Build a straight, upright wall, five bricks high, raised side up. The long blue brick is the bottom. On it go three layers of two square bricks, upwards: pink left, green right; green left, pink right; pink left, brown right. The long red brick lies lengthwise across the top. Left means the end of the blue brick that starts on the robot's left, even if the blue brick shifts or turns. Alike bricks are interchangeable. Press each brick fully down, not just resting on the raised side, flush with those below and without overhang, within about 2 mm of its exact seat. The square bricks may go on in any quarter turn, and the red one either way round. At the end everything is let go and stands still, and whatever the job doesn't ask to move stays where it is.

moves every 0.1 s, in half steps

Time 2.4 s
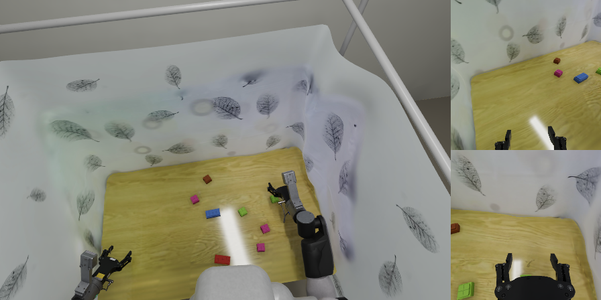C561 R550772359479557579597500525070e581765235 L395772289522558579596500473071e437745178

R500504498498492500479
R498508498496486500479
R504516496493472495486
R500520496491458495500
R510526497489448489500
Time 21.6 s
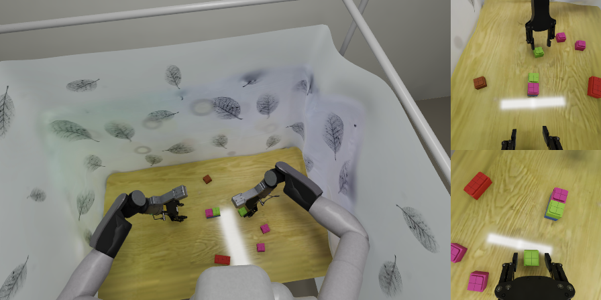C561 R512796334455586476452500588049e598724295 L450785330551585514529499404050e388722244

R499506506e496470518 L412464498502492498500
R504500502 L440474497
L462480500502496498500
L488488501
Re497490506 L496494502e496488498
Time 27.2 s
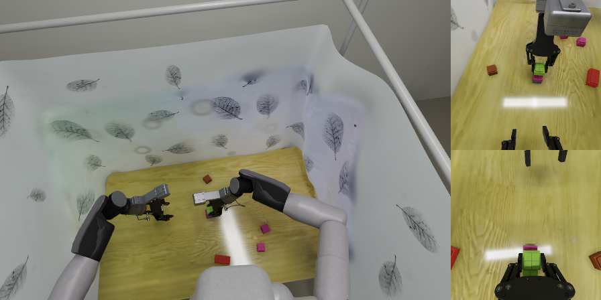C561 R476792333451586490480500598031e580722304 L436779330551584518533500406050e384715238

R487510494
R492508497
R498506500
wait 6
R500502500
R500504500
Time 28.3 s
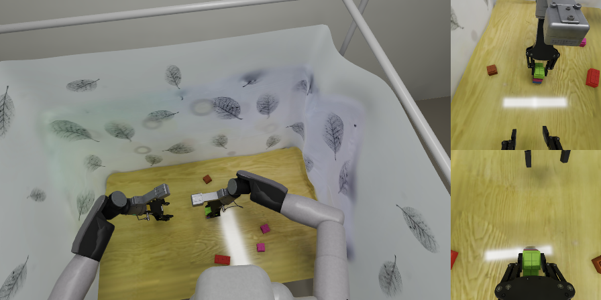C561 R475793332451586490480500598031e579722304 L436779330551584518533500406050e384715238

R500508500
R500508500
R500508500
R500508500
R502510498
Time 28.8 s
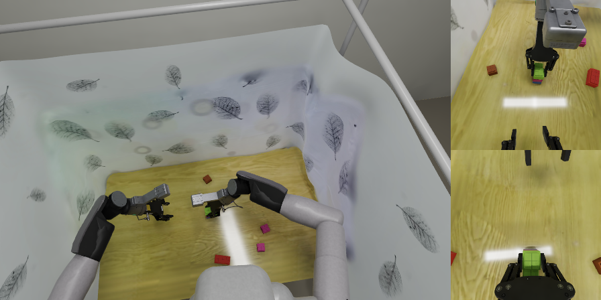C561 R474794332451586490480500598031e578723304 L436779330551584518533500406050e384715238

R504512498
R504508498
R502506498
R502506498
R504504498
R504504498
R504504498
R502504498
R502504498
R502504498
R502504498
R502504498
R502504498
R502504498
R502502498500502500519
R502500498500502500519
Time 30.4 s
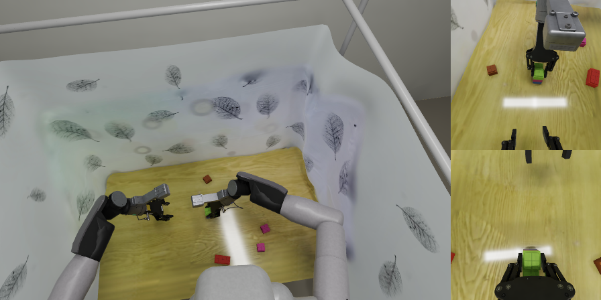C561 R474795332450586490480500598032e578724304 L436779330551584518533500406050e384715238

R506488499500500498517
R504468502500498500505
R516438502
R528418501
R553414498504496502500
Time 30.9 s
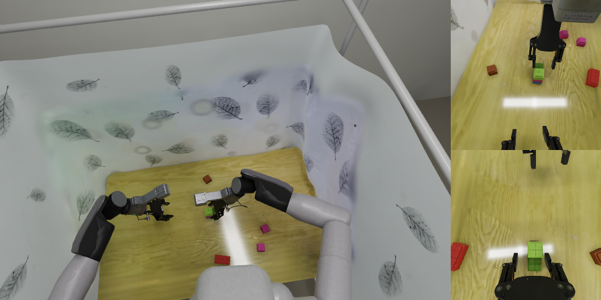C561 R479788331452587489480502598049e583720304 L436779330551584518533500406050e384715238

R572420490504494502500
R597440483502492502500
R607456478502490502500
R620474475502492500500
R622484474502490500500
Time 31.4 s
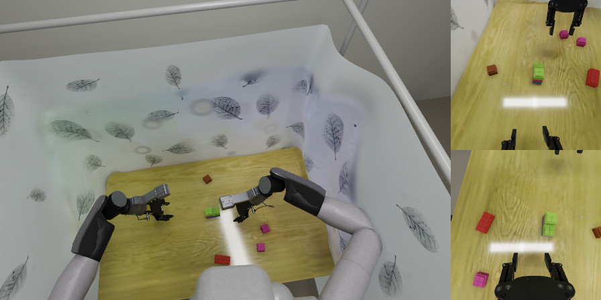C561 R505776324452586485471501596049e606711294 L436779330551584518533500406050e384715238

R624490472502490500500
R624494472502492500500
R612510474502492500500
R597526479500494500500
R567550481498496500500
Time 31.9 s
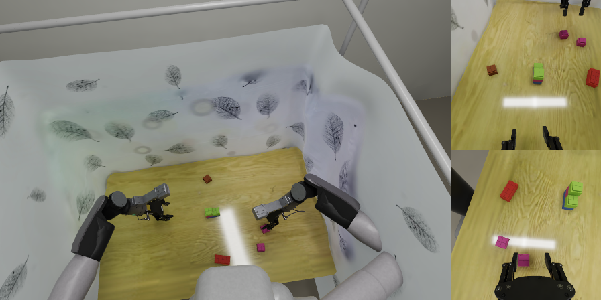C561 R532779318453586482463500593049e622706278 L436779330551584518533500406050e384715238

R544566487
R521572492
R509570495
R498552498
R498536498
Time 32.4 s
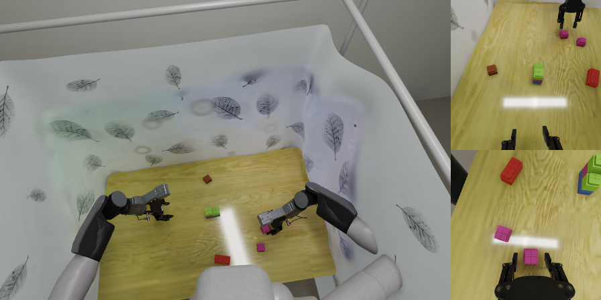C561 R537795316453586481463501593049e622710276 L436779330551584518533500406050e384715238

R498514502
R498502502
R496496504
R496496504
R498496504
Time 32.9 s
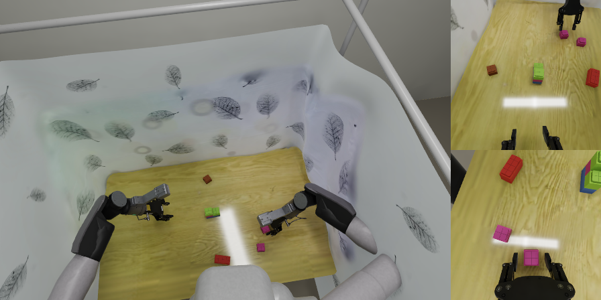C561 R536797316453586481463501593049e622710277 L436779330551584518533500406050e384715238

R498496504
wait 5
R500510500500498500500
R500522500
R502536498
R502542496
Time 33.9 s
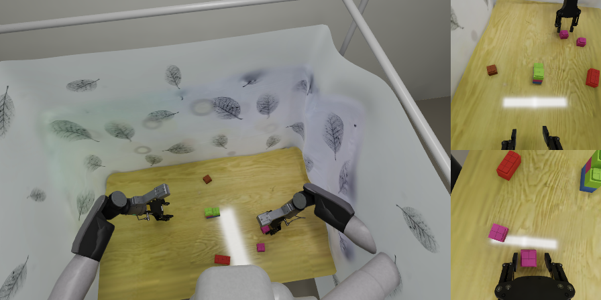C561 R536799317453586482463499593049e621711278 L436779330551584518533500406050e384715238

R502534496
R501526494
R500514496500498498460
R503508494500498498460
R502504496500500500462
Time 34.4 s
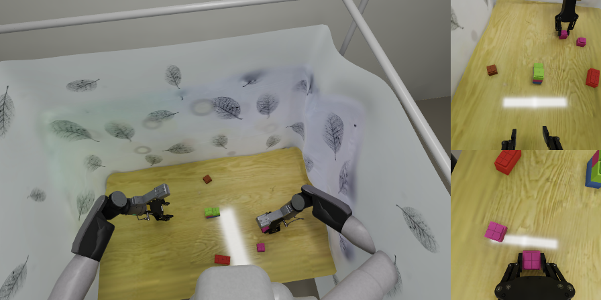C561 R536804317454587481462500592031e620713279 L436779330551584518533500406050e384715238

R502504496500500500469
R502504496498500500469
R502504496498500500469
R502504496
R500502496
R500502496
R500502496
R500502496
R500502496
R500502496
R500502496
R500502496
R500502496
R500502496
R500502496
R500502496
R494490499
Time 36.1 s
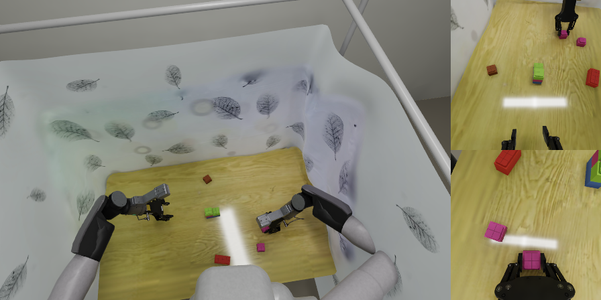C561 R536804317454587481462500593031e619713279 L436779330551584518533500406050e384715238

R488478503
R458460517500504500490
R432448534504508500490
R400448547504510502490
R381454555504512502490
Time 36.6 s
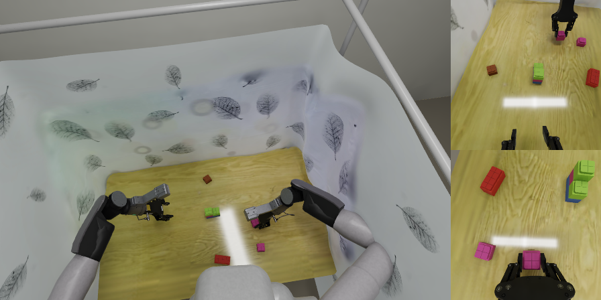C561 R522796322454587484469502595031e613714286 L436779330551584518533500406050e384715238

R373458558504512502490
R373462556502512502490
R385466551502510502490e420526551
R396468545504508502490e423522542
R426478530502506504490
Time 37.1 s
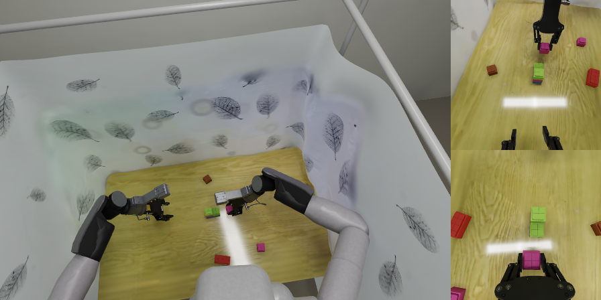C561 R496790334452587489478500598031e596719299 L436779330551584518533500406050e384715238

R450484518500504502490
R476488515
R487488509
R497490506
R497492506
R497492506
R497492506
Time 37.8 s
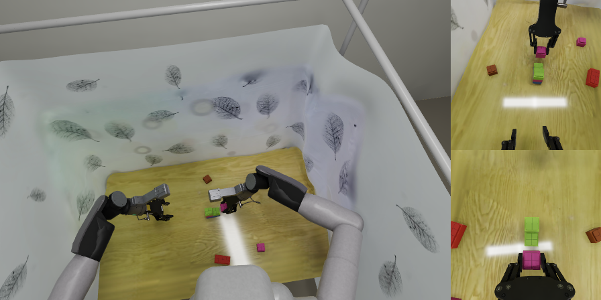C561 R492789335452587489480501598031e592720301 L436779330551584518533500406050e384715238

R498494504
R498496502
hold
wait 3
R488504497
R478508496
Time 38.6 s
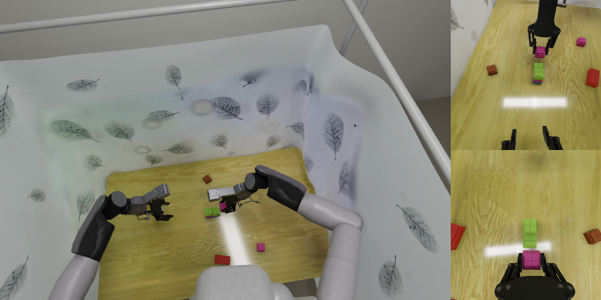C561 R490788336451587490480500598031e590720301 L436779330551584518533500406050e384715238

R469516492
R465522490
R471522489
R479518490
R491514495
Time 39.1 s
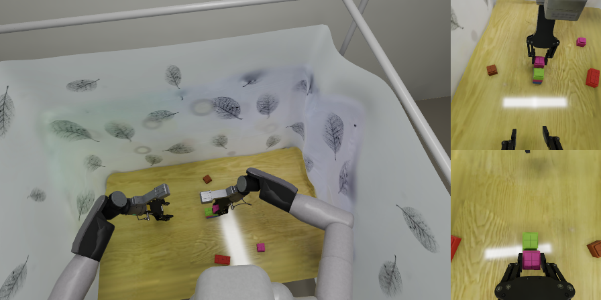C561 R483791334451587490480500598031e585722302 L436779330551584518533500406050e384715238

R496512496
R500510498
R502508498
R502506498
R502506498
R502506498
R502504500
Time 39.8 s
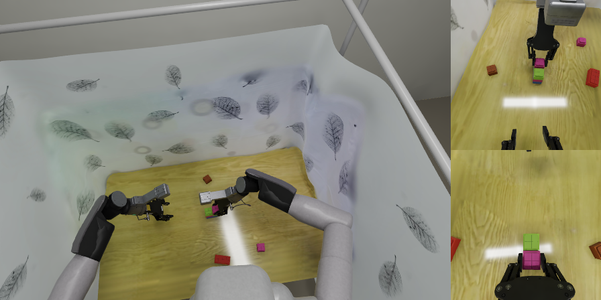C561 R483792334451587490480500598031e585723302 L436779330551584518533500406050e384715238

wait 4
R498502498
R498506498
R498508498
R500508500
R500506500
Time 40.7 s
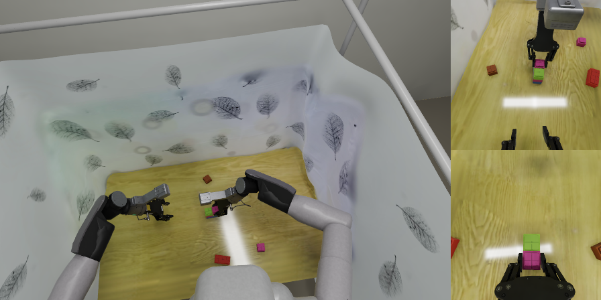C561 R482793334451587490480500598031e584723302 L436779330551584518533500406050e384715238

R500508500
R502510498
R502512498
R502508498
R502506500
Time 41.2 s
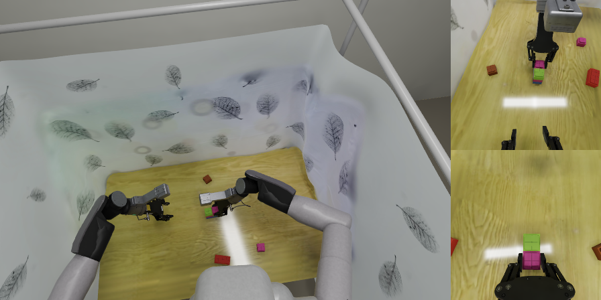C561 R482794334451586490480500598031e584724302 L436779330551584518533500406050e384715238

R502506500
R502506500
R504506500
R504506498
R504506498
R504506498
R504506498
R504506498
R504506498
R504506498
R504506498
R504504498500500500519
R502502498500500500519
R504486498500500500517 L509504509
R502464502500500500505 L516508520500496502500
R508432501 L533518542500492502500
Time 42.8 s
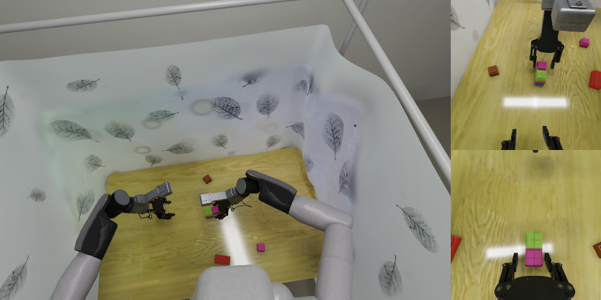C561 R484792333452587489480501598049e586722302 L438780333550585519535500406050e386717242

R514410498502500504500 L547522562500490502500
R530396485503502506500 L566528578500488500500
R545396475501504506500 L572530589500486500500
R565416457501504508500 L578534591498486500500
R581436447501506510500 L580532594498486502500
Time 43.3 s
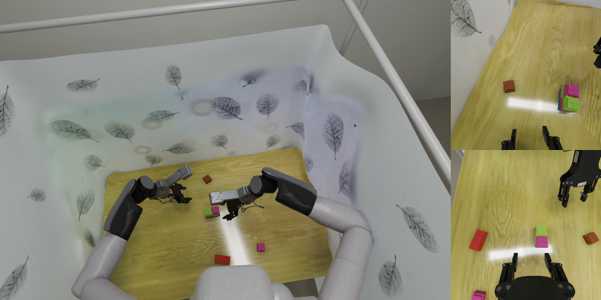C561 R495771325447584490482500598049e601715295 L454788353546586524546500411050e397728259

R594468430499508510500 L578532593500486502500
R601490423499510510500 L578532593500486502500
R604512417499510510500e605488371 L567530580498486502500
R606522415499510510500e597468358 L560526571498488500500
R596540420497508510500 L539518551500492500500
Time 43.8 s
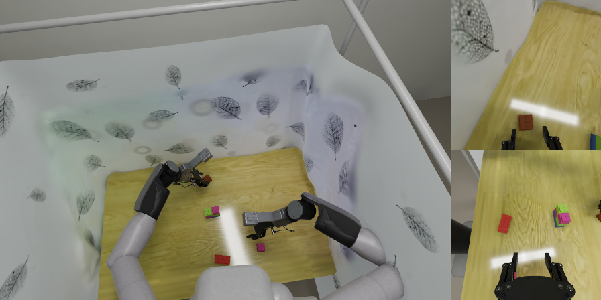C561 R516770308439579494489499599049e625712271 L469795372542586528556500417050e415733276

R587552427495508507500 L525512531500494500500
R562568447496506504500 L508506515
R544580463 L504502504
R520580480498502502500
R509578489
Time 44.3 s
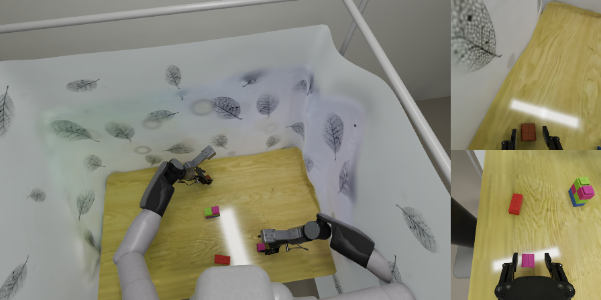C561 R530787298436577496493499600049e632704256 L472796375541586529558500418050e419734279

R501558494
R498540498
R496518502
R496504502
R498496502
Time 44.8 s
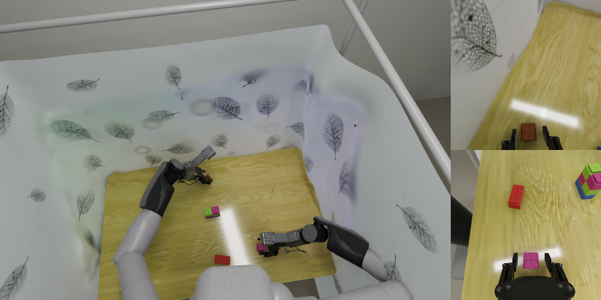C561 R530796297436576495493500600049e631708258 L472796376541586529558500418050e419734279

R498496504
R498496504
R498496504
R498496502
R500498502
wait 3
L498512500
L498522502
L498538498
L500548496
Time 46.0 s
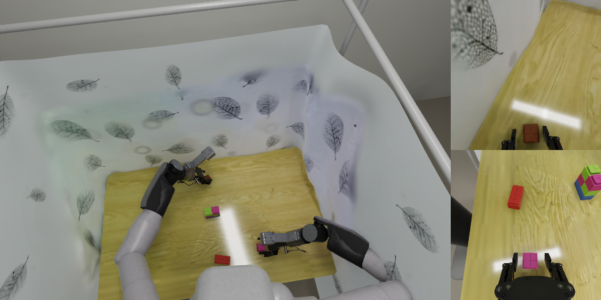C561 R530796297436576495493500600049e631708258 L472800377541586530558501419050e420735279

L501542494
L501530494
L503516494498500502460
L503510494498500502460
L503506494498500500462
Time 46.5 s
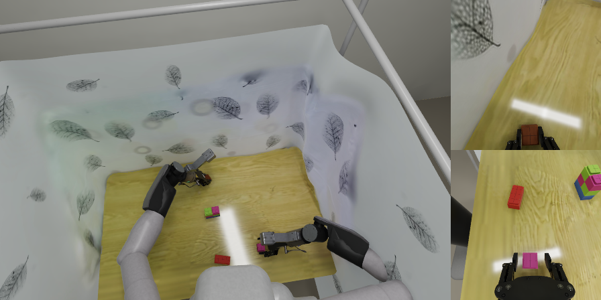C561 R530796297436576495493500600049e631708258 L472804376540587530558501419031e422736279

L502506496500500500470
L502506496500500500470
L500506496498500500470
L500506496
L500506496
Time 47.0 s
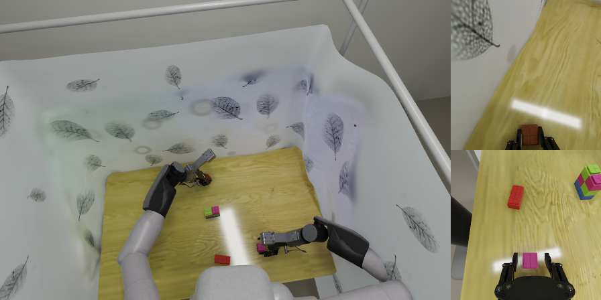C561 R530796297436576495493500600049e631708258 L472804376541586530558501419031e422736279

L498504496
L498504496
L500506496
L500504496
L498504496
L498504498
L500504498
L498504498
L498504498
L498504498
L498504498
L499490494
L499476492
L501446478502508500490
L502424464502514498490
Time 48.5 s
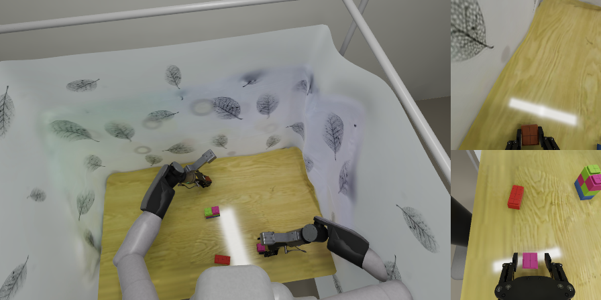C561 R530796297436576495493500600049e631708258 L472801373541587527557499418031e419735278

L503422434504520500490
L504434410504526500490
L507456384504534500490
L504470376502534500490
L505478382502532500490
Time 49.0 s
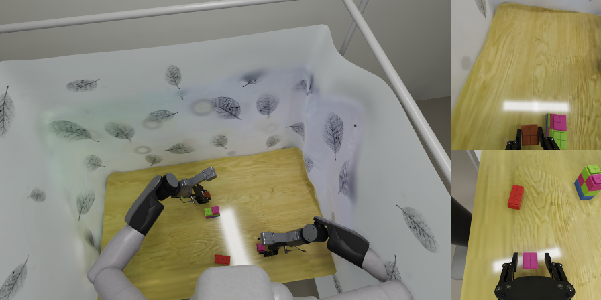C561 R530796297436576495493500600049e631708258 L474787349547587517536499407031e403731266

L506480396502528500490
L504486428502520500490
L503488456502512500490
L500492482502506500490
L501494494
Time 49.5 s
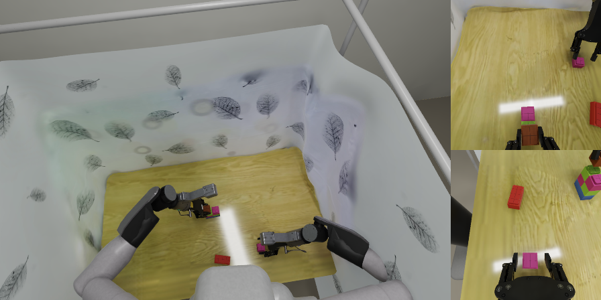C561 R530796297436576495493500600049e631708258 L475785332549587510521500402031e396728258

L500496502
L500496502
L500496502
L500496502
L500496502
L500496502
L500496502
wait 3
L510502503
L519506506
L533510508
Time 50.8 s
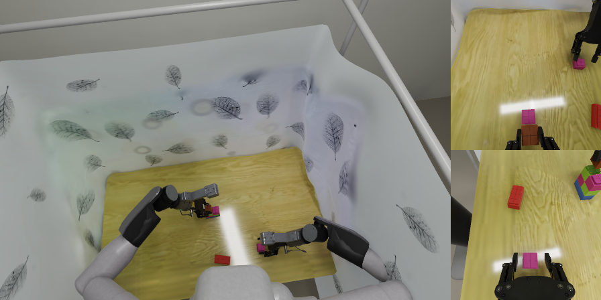C561 R530796297436576495493500600049e631708258 L477785333549587511521501402031e397729259

L537514508
L534514506
L526512503
L516510502
L508508501
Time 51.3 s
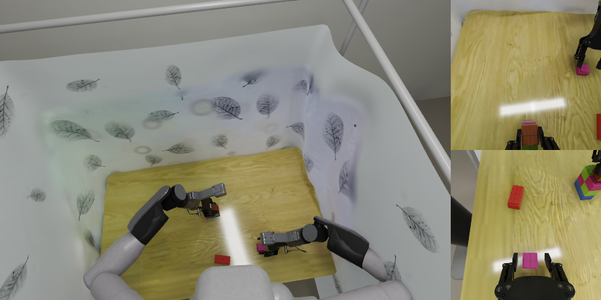C561 R530796297436576495493500600049e631708258 L483787334549586511521501402031e401731262

L502506500e499492508
L502504498e497492506
hold
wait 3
L500504498
L500506500
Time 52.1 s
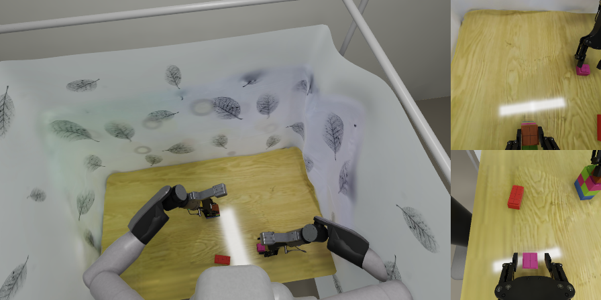C561 R530796297436576495493500600049e631708258 L484788334549587511521500402031e401730263

L500508500
L500508500
L502510498
L502512498
L500514496
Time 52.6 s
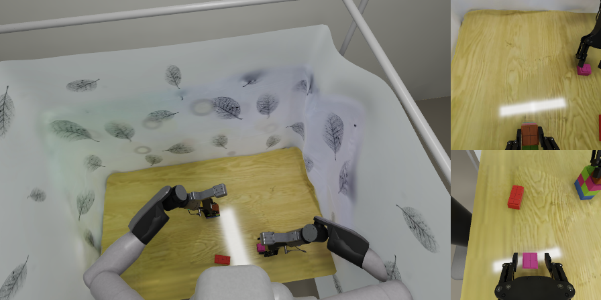C561 R530796297436576495493500600049e631708258 L484789334549586511521501402031e401731263

L498516496
L498512496
L500508498
L498508498
L498508498
L498508496
L498508496
L500508496
L500506496
L498508496
L498508498
L498506498
L498508496
L498508496
L498504496498500502520
L500502496498500502520
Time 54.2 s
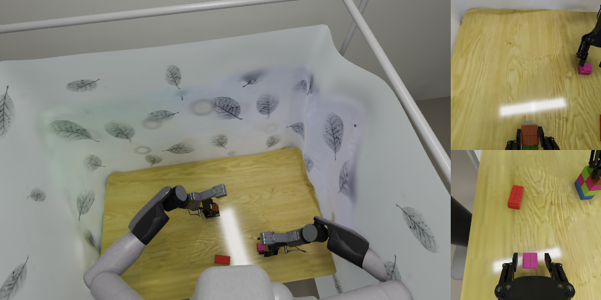C561 R530796297436576495493500600049e631708258 L484790334549587511521500402039e401731263

R500510500 L498488496498500500518
R500520500 L500468500
R500534498 L496434496502502496500
R500542496 L495408489503504494500
R501536494 L500402468506508487500
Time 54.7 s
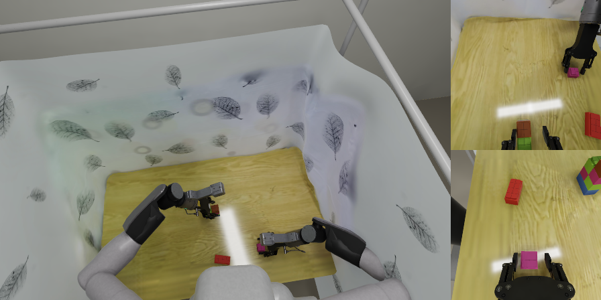C561 R530802298435576496493500600049e630711259 L483778331552585509518499402050e397727261

R499524494 L504410446508510481500
R498512496500500500460 L510448411505516476500
R498506496500500500460 L517478387505520472500
R500502496500498500461 L521510370500522480500
R500502496500498498469 L522526364499522492500
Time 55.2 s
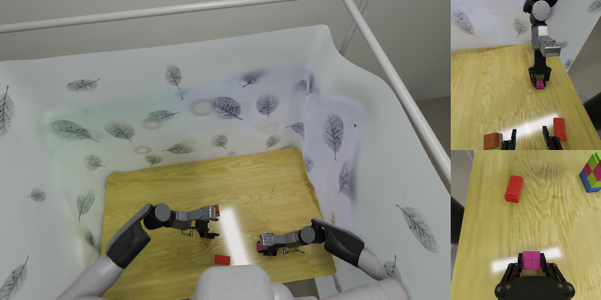C561 R530804297435576496493499600031e629712259 L487769306568573503503501400050e388723244

R500502498498500498469 L522540374498522502500
R500502498498500500469 L521552386499520508500
L515566417499514508500
L513576439498510504500
L508580467e512534485
